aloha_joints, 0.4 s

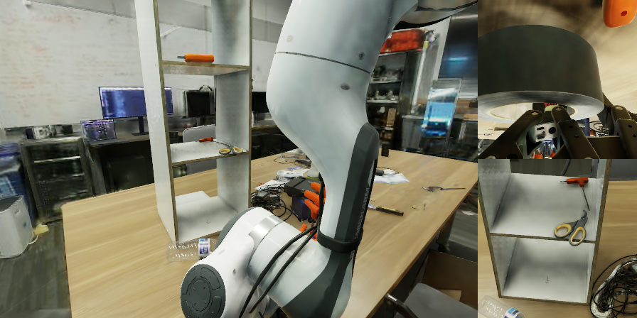R joints 33 24 1 -142 -65 127 159, 389 92 56, 27 -69 -67, 92 40 -4, 35. Camera 91 430 519, 76 -59 -27, -61 -79 -1
[0.583, 0.414, 0.021, -2.472, -1.141, 2.217, 2.774, 0.40]

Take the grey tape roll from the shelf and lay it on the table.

[0.648, 0.459, -0.050, -2.449, -1.188, 2.262, 2.826, 0.00]
